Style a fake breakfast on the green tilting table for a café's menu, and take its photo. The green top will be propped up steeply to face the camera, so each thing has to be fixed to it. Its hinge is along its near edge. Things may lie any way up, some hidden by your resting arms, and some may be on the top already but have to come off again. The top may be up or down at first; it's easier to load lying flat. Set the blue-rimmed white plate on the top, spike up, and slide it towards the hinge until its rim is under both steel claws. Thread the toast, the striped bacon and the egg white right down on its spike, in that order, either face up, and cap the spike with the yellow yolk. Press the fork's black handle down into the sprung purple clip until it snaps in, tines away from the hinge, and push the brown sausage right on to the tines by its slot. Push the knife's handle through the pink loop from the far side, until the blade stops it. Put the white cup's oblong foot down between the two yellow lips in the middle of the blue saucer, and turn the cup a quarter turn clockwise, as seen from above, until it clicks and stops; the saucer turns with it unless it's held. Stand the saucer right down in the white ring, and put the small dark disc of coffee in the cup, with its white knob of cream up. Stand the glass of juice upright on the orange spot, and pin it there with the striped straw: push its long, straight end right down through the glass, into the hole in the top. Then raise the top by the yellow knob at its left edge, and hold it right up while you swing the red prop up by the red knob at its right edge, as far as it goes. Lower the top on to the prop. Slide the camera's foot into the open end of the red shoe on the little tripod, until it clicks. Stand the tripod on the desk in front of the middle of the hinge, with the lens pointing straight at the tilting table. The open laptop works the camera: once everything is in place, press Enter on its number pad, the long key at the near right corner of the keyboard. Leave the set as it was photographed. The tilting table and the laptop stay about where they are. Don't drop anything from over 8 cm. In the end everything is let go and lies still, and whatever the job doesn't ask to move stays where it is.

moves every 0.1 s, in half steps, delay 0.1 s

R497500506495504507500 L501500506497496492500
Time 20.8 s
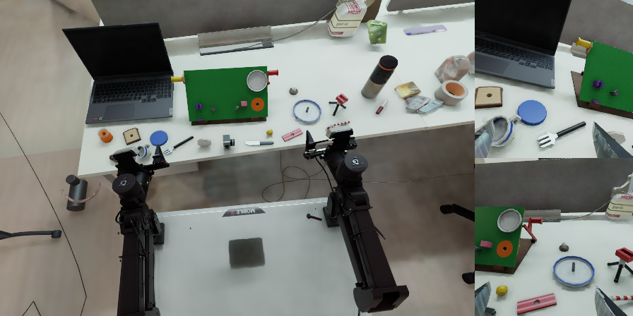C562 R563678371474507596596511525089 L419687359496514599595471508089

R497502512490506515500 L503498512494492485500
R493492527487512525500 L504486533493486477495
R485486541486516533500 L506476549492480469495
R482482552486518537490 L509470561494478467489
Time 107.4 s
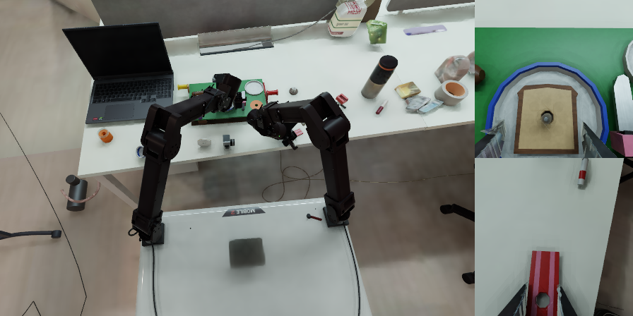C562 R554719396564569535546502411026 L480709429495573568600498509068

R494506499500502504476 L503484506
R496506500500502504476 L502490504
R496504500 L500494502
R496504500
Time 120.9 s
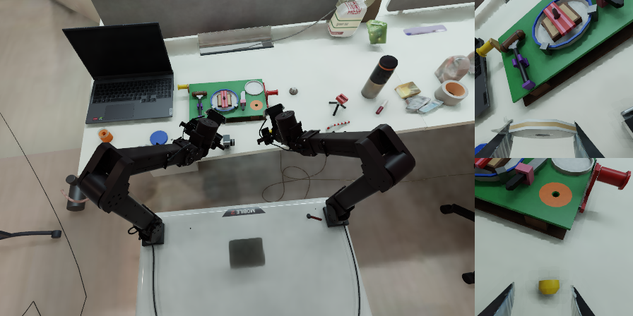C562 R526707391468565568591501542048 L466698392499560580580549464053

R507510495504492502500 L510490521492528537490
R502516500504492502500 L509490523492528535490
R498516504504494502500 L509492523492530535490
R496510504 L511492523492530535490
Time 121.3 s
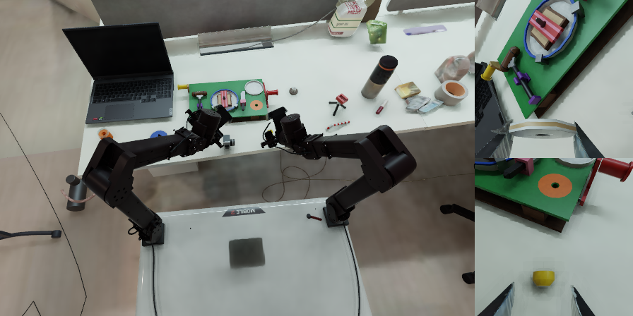C562 R528710390465565568589501545048 L469696397499564577559562449053

R496500504 L511492523492530535490
R496496502 L511492525492532533490
R496498502 L511492525494532534490
R496498502 L511492525494532534490
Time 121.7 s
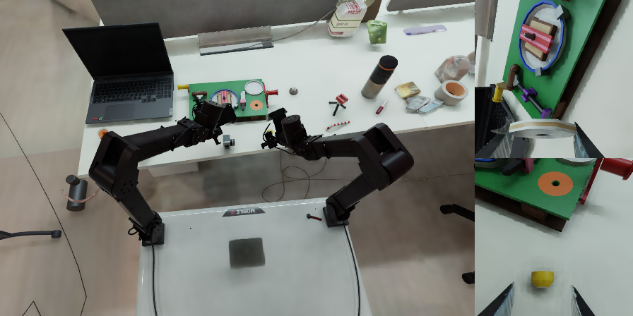C562 R528711390465564568589501545048 L472695403500567574534570437053

R496498502 L511492525494532534490
L511492525492532531490
L511494525492532531490
L511494525494532532490
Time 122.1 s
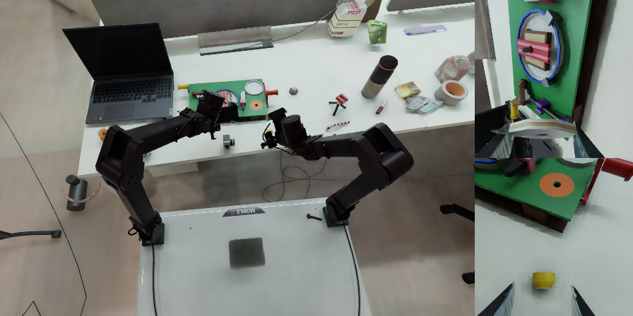C562 R528710390464564568589501546048 L475693408500570572506571430053

L511494525494534532490
L513494526494534532490
L513492526494534532490
L511494525492534531490
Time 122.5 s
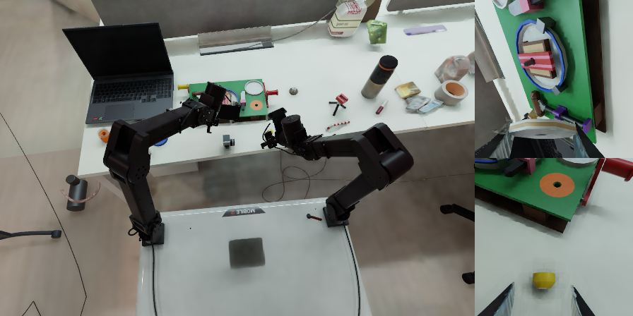C562 R528710390464564568589501546048 L478692414501572569478568430053

L511494525492534531490
L511496523493534529490
L512496521495534530490
L510496521495534528490
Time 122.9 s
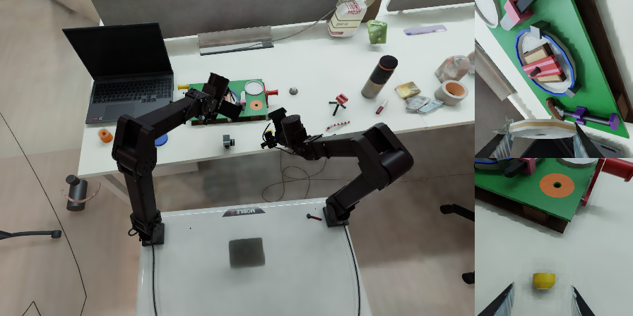C562 R528710390464564568589501546048 L481692419501575566451558435053

L510496521493532525490
L510498519493532525490
L510500517493532525490
L510500517493534525490
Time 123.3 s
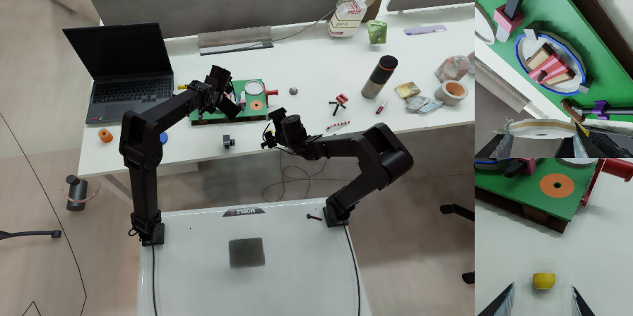C562 R528710390464564568589501546048 L483692423501577563431546445053

L510500519493534525490
L510502519493536525490
L510506517493536525490
L508508517493538525490
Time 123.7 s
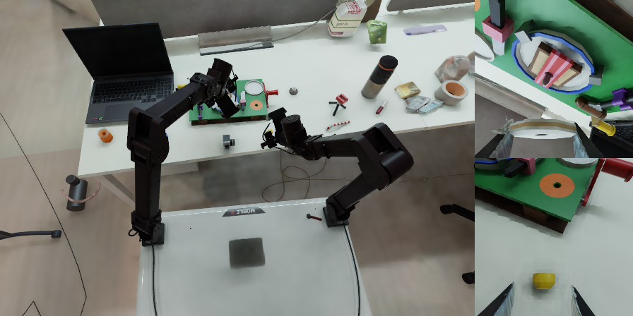C562 R528710390464564568589501546048 L486693427502580560414532460053

L508508515493538525490
L509512513491538525490
L509514511491536525490
L505520509491534523490
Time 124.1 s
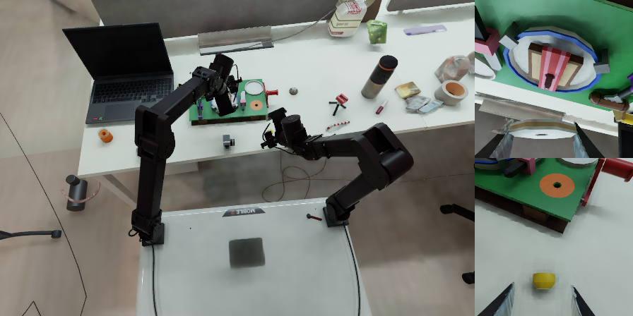C562 R528710390464564568589501546048 L488696429502583556403517480053

L503520506492532519490
L504512500495522511490
L504510498495516509490
L504510500495516507490
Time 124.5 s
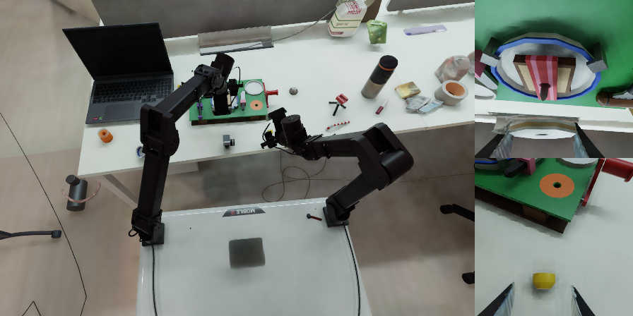C562 R528710390464564568589501546048 L488700430502585553400507494053

L504514498495516509490
L502514498495514507490
L502512498495514507490
L502510498495512505490
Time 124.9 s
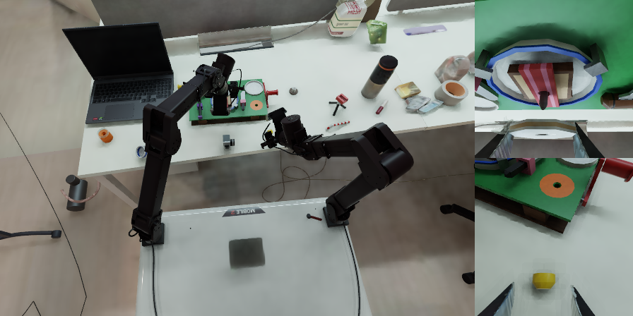C562 R528710390464564568589501546048 L488703430503586551400502503053

L500506498496508504490
hold
L500498496
L502498496
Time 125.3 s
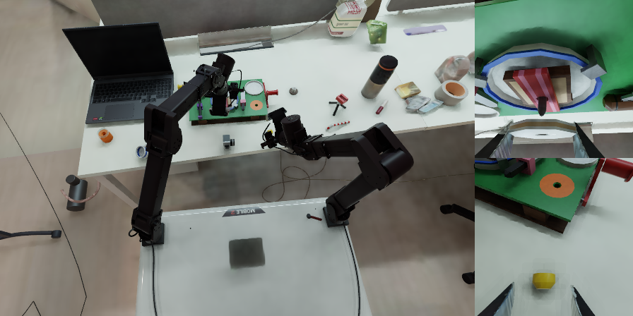C562 R528710390464564568589501546048 L488704430503587550400500505053

L502498496
hold
hold
hold
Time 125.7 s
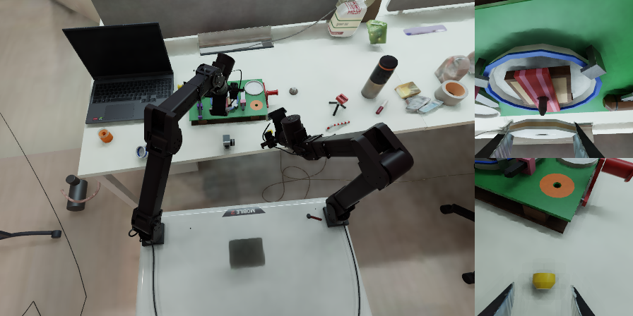C562 R528710390464564568589501546048 L488704430503587549400500506053

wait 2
L502504502
L503508508
L503512506
L502516502
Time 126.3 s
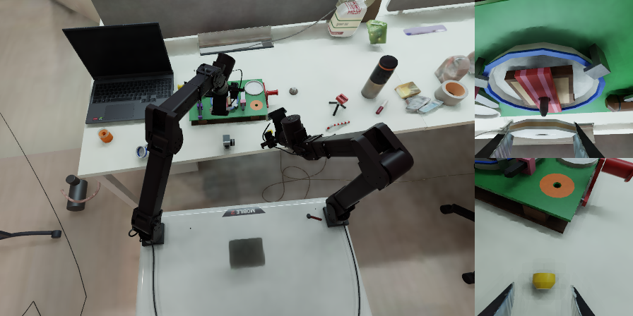C562 R528710390464564568589501546048 L489705431503587549400500506053

L500510502
L500512502
L500514502
L500512502
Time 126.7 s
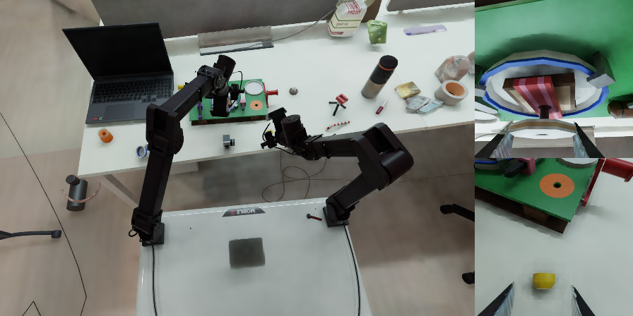C562 R528710390464564568589501546048 L489707431503587549400500506053

L500512502
L500516502
L500514502
L500512502
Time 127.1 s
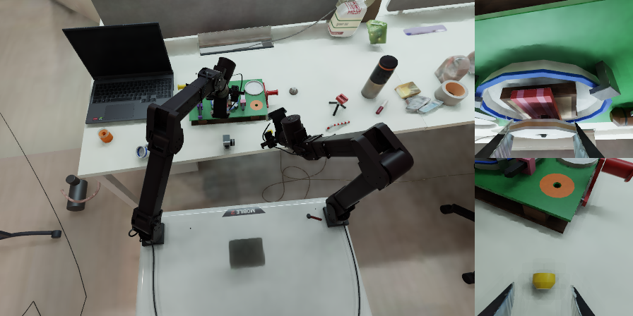C562 R528710390464564568589501546048 L489709431503587549400500506053

L500514502
L498512502
L498506502
L498504500
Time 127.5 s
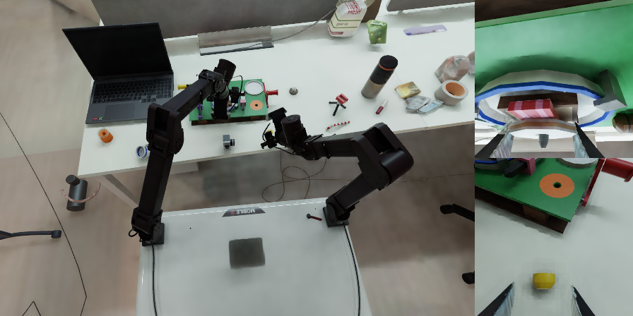C562 R528710390464564568589501546048 L489711431503587549400500506053

L498504500
L498504500
L498504500
L498504500
L498504500
L498504500
L498504498
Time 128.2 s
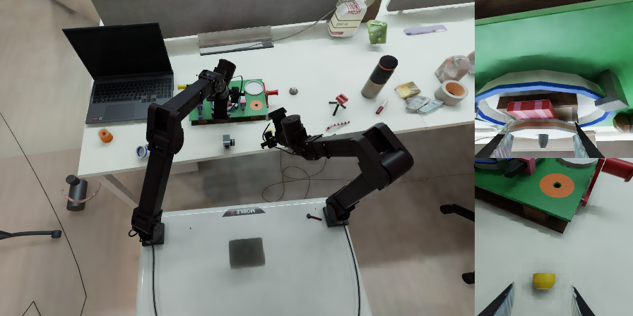C562 R528710390464564568589501546048 L489711431503587549400500506053

L498504498
L498504498
L498504496
L498502498
L498502498
L498502496
L498502496
L498504498
L498502498
L498502496
hold
R498508504 L498502498498500500516
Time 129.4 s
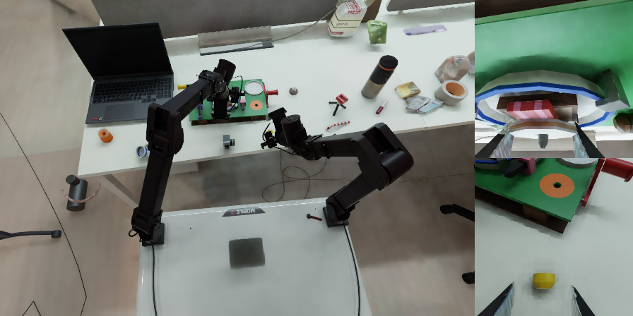C562 R528710390464564568589501546048 L489711431503587550400500506053

R497516508500498502500 L498502498498500500516
R495520509 L501482494498498498513
R493518509504496502500 L505464493500496496500
R495522509 L503454490499484492500
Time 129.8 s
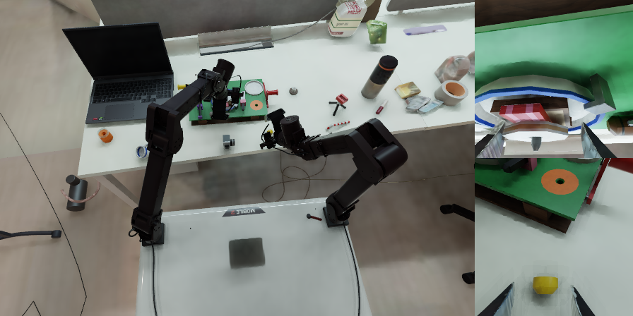C562 R527714392463564568588502547048 L487711429502589545400499505068

R495520509 L500446496502472486500
R495512505 L494442499504462484500
R498506504 L490448499504458484500
L486452496504456484500
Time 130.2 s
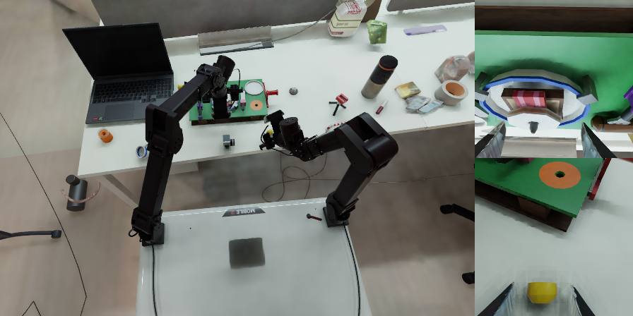C562 R526717393463563568588502547048 L485706427498591541401505484068

L482454496506456483500
R500500500500498500460 L480456496506456483500
R500500500500498500460 L476460495506456485500
R500500500500500500467 L474466495506454487500
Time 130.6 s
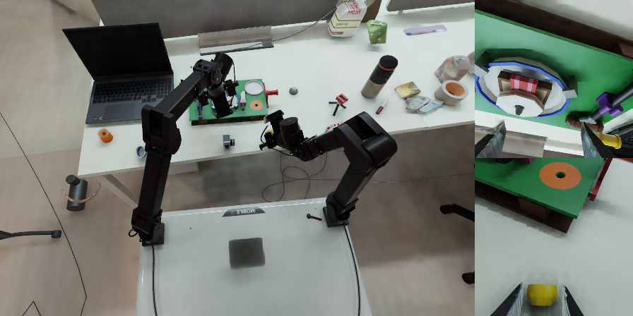C562 R526717393462563568588502548024 L481702424495593538410511459068

R500500500500500500477 L475468493506454487500
R500500500500500500477 L473470493508454487500
R500500500500500500477 L471470493508454487500
R498482500498502502490 L470472495508454487500
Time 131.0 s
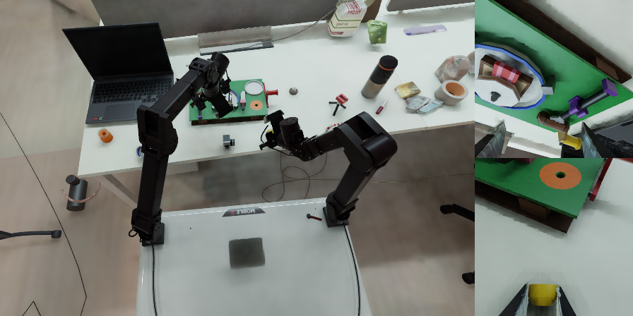C562 R526717393462563568588502548024 L475700421489594534425515435068

R498466500 L471474493510454487500
R496462502491512509490 L469476492510454487500
R496472504482522516490 L470474495509454489500
R493480505476528519490 L470476495509454489500
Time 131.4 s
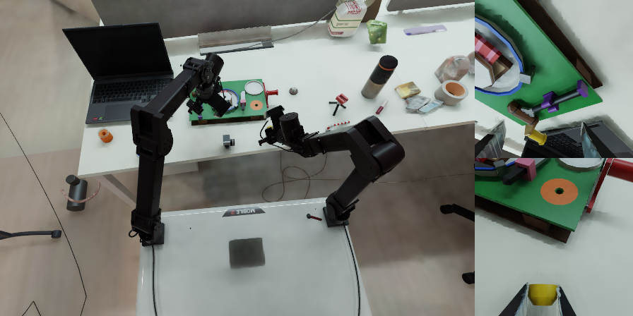C562 R525710395462564567590508543025 L467698418485594529447518417068

R491484507473530521490 L469480490509454489500
R487486511473532521490 L467480492511454489500
R484488512475532521490 L467480492511454491500
R482492512473532521490 L467480492511454491500
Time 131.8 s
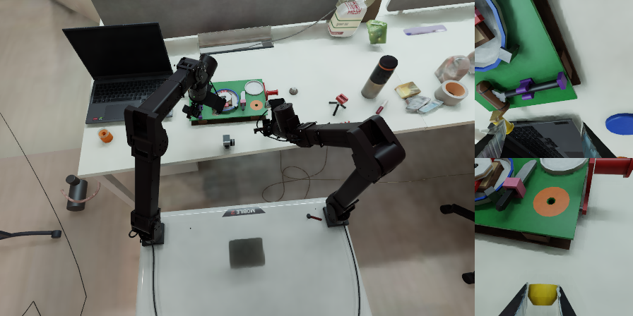C562 R522706398465568564594526523025 L459698414481595525473519406068

R482492512473532521490 L467482492511454491500
R482492514473532521490 L465482492513454493500
R482494516475532521490 L465484492513454493500
R480496516475532521490 L467484492513454493500
